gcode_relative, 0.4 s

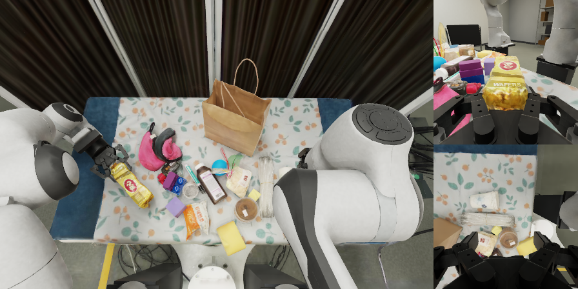R 324 -246 294, -3 -2 -100, -100 -4 3, 85. L 419 320 76, -66 -72 -22, -73 68 -2, 49. Camera 195 -40 882, 39 2 -92, 1 -100 -2

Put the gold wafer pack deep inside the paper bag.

T2 G91 G1 X16.0 Y-0.2 Z75.0 A1.6 B-7.9 C-5.1 S48.9
